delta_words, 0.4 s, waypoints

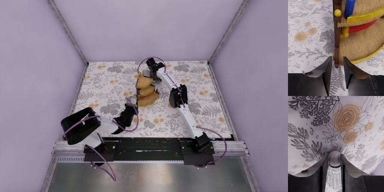R 114 841 669, 6 91 41, 13 -41 90, 22. L -76 784 403, 23 23 94, 97 -1 -24, 21. Camera 858, -2 86 51, 100 2 0

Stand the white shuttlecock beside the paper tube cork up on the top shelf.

R left 1 up 7 away 2 tipaway 1 close 4 L right 0 close 1
